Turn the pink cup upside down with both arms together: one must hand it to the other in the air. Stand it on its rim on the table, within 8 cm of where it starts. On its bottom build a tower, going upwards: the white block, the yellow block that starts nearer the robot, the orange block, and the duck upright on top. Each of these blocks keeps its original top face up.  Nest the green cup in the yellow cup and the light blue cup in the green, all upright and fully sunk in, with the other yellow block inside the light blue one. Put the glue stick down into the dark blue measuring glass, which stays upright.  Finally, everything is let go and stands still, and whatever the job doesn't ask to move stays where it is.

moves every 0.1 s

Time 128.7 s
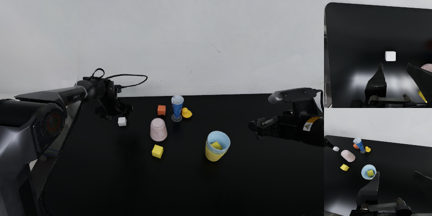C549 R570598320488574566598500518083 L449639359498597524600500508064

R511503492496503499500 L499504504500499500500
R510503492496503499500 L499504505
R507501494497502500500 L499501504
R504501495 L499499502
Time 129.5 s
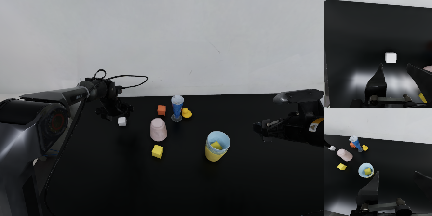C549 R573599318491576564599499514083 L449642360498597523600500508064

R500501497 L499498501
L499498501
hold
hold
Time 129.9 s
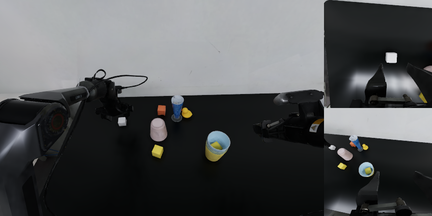C549 R573599317491577563599499514083 L449641360498597523600500509064

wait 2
L500509504
L500517506
L499523508
L499519505
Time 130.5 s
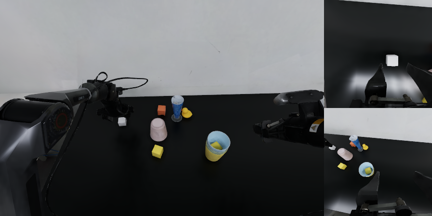C549 R573599317491577563599499514083 L449645362498597524600500508064

L499516504
L500514504500500500500
L500515505
L500514504
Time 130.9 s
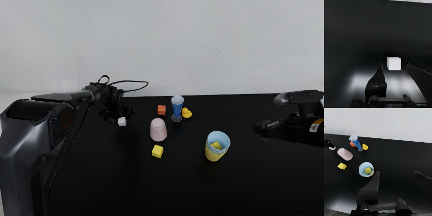C549 R573599317491577563599499514083 L448649363498597524600500508064

L500513503
L500512503
L500512503
L500511503
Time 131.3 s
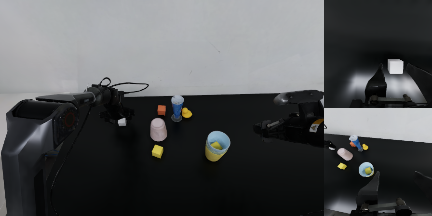C549 R573599317491577563599499514083 L448652364498597524600500508064

L500508502
L500506501
L500504500
L500504500
L500504500
L500504500
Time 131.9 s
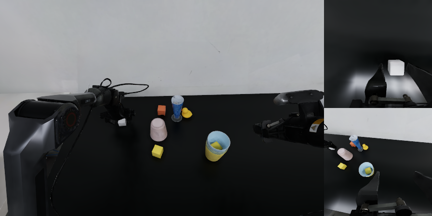C549 R573599317491577563599499514083 L448653364498597524600500508064

L500504500500500500461
L500503500500500500461
L500501500500500500477
L500501499500500500493
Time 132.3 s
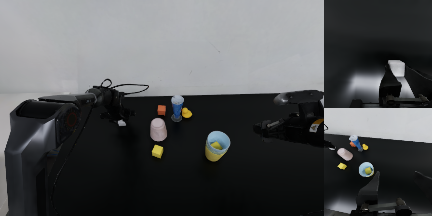C549 R573599317491577563599499514083 L448654364498597524600500508033

L500501499500500500493
L500501499500500500493
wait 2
L506488497499501500505
L513475494
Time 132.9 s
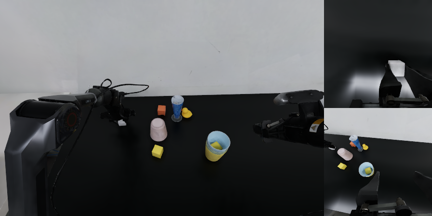C549 R573599317491577563599499514083 L449653364498597525600500508033

L524459492500502500500
L535446492500504500500
L543442491501506500500
L545442490501508500500
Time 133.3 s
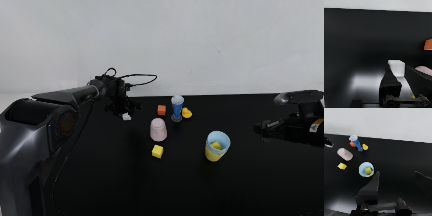C549 R573599317491577563599499514083 L459638362499597525600500504033

L547447486500509500500
L549452482500509500500
L547465479499509500500
L544477478499508500500
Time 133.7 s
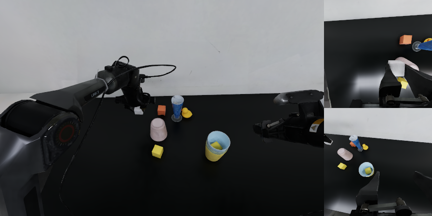C549 R573599317491577563599499514083 L474625357502597525600500494033

L537485480499507500500
L527489486500505500500
L521494489500504500500
L517498491500504500500
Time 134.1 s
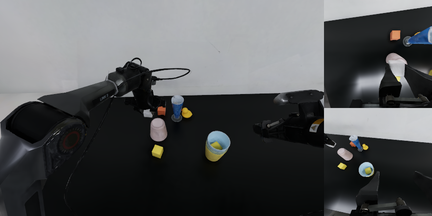C549 R573599317491577563599499514083 L483625353503597524599500488033

L515501491500504500500
L513503492500503500500
L512504493
L511504494500502500500
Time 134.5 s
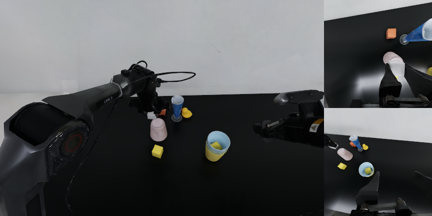C549 R573599317491577563599499514083 L487625351504597524599500485033

L510505494
L509506494500503501500
L509506494
L508505495
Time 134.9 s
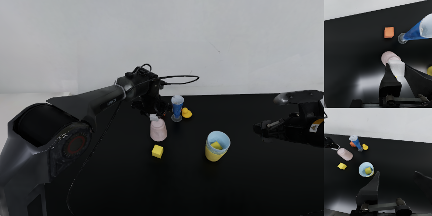C549 R573599317491577563599499514083 L489627350504597524599500484033

L505503496
L503502497
L502502497
L503501497
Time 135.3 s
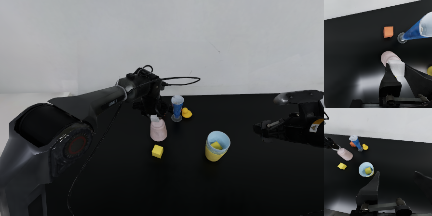C549 R573599317491577563599499514083 L490627349504597524599500483033

L503501497
L502500498
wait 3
L502504500
L502508500
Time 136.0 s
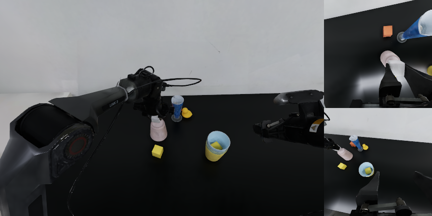C549 R573599317491577563599499514083 L490628349504597524599500483033

L503511500500500499500
L502509500
L501508500
L501508500
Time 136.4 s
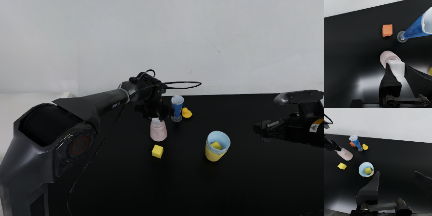C549 R573599317491577563599499514083 L491631349504597524598500482033

L501510500
L500510500
L500507500
L500504501
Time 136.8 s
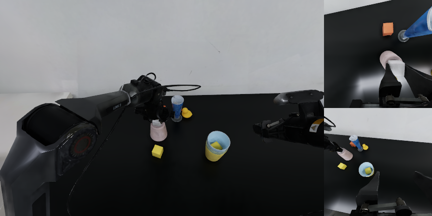C549 R573599317491577563599499514083 L491633349504597524598500482033

L500502501
hold
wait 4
L500502500500499500524
L500502500500499500524
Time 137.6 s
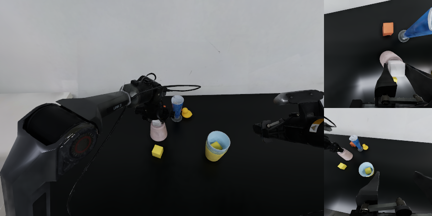C549 R573599317491577563599499514083 L491634349504597524599500483049

L500500500500500500514
hold
L500498500
L500498500
L500498500
L500498500
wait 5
L499489497
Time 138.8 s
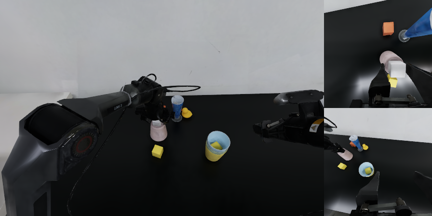C549 R573599317491577563599499514083 L491634349505597524599500483056

L499479495
L499474480500502500500
L499473467499505501500
L499486457499507501500
